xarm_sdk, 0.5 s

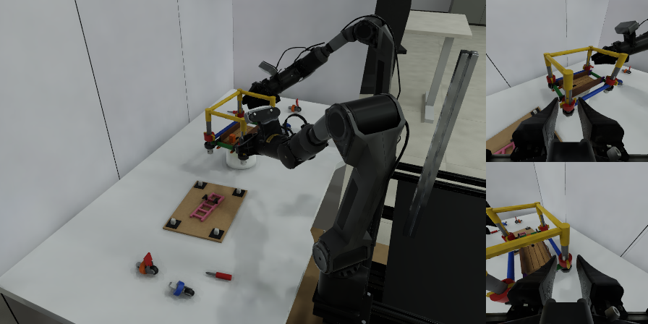R 404 -177 152, 57 74 -35, 79 -61 -1, 34. L 301 54 158, 75 -57 -34, -61 -79 0, 34. Camera -31 842 643, 34 -77 -55, -91 -41 0
right.set_servo_cartesian([403.7, -176.6, 152.3, -179.0, -69.6, 51.5])
right.set_gripper_position(292)
left.set_servo_cartesian([300.9, 53.8, 158.2, -179.6, -70.3, -37.8])
left.set_gripper_position(289)

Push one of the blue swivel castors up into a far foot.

right.set_servo_cartesian([393.9, -184.3, 159.8, -177.8, -70.1, 50.7])
right.set_gripper_position(295)
left.set_servo_cartesian([291.1, 61.6, 161.5, -179.6, -70.2, -37.8])
left.set_gripper_position(298)
